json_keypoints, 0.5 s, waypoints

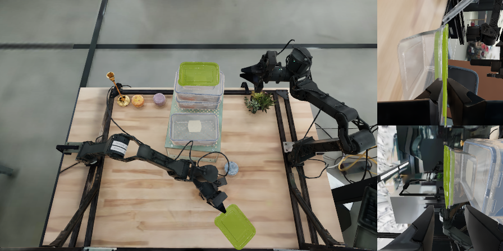R 238 -185 343, 3 100 1, 0 1 -100, 27. L -225 -113 84, -70 -61 -36, -27 -24 93, 5. Camera -299 14 1037, 42 1 -91, 1 -100 -1
{"right": {"points": [234.2, -304.7, 340.8, 238.4, -185.1, 366.1, 238.4, -184.4, 319.1]}, "left": {"points": [-140.9, -39.6, 127.6, -228.8, -115.7, 95.5, -222.1, -109.8, 72.5]}}

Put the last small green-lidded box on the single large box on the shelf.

{"right": {"points": [234.8, -304.4, 341.8, 239.0, -184.8, 367.2, 239.1, -184.1, 319.9]}, "left": {"points": [-142.1, -39.4, 155.7, -230.0, -115.1, 123.4, -224.8, -110.5, 104.6]}}
